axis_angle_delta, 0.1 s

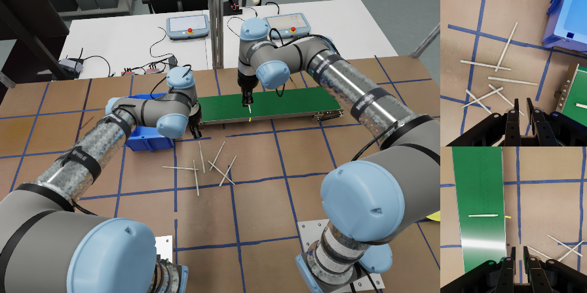R 564 -87 242, 0 0 -100, -100 0 0, 15. L 476 124 181, 0 1 -100, 96 27 0, 16. Camera 9 54 946, 46 -3 -89, -10 -100 -2

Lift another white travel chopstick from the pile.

right gripper: 1.4
left position: -3.3 0.0 -3.8; rotation: -0.01 -0.04 1.00 18.9
